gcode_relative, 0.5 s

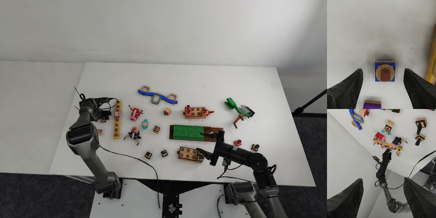R 169 -113 259, 45 77 -44, -85 23 -47, 60. L 371 432 28, 14 3 -99, 16 -99 0, 60. Camera -81 34 996, 48 3 -88, 4 -100 -1

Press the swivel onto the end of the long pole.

T1 G91 G1 X0.0 Y0.0 Z0.0 A0.0 B0.0 C0.0 S60.0
T2 G91 G1 X0.4 Y0.0 Z-6.0 A0.0 B0.0 C0.0 S59.1
